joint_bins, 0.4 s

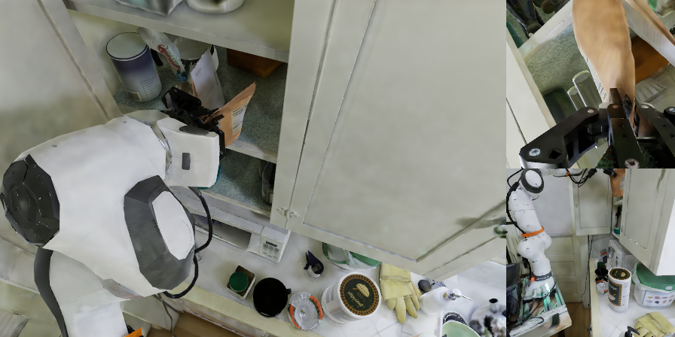R joints -32 -11 40 -76 -27 113 77, 612 32 824, 71 -41 -58, 70 52 49, 5. Camera 245 9 1252, 51 -6 -85, -11 -99 1

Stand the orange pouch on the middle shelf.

139 169 131 160 98 126 127 1
